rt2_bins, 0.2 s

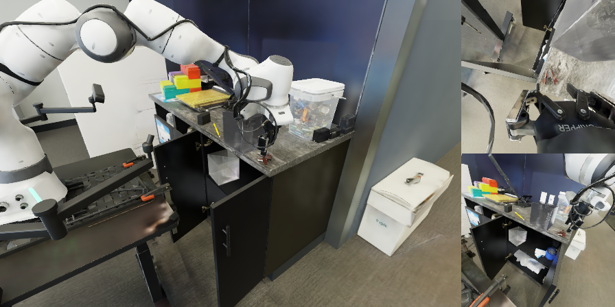R 745 -201 73, 11 22 -97, 88 43 19, 71. Camera 204 -797 497, 46 74 -49, 84 -54 -2

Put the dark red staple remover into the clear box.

0 131 132 109 128 127 131 63
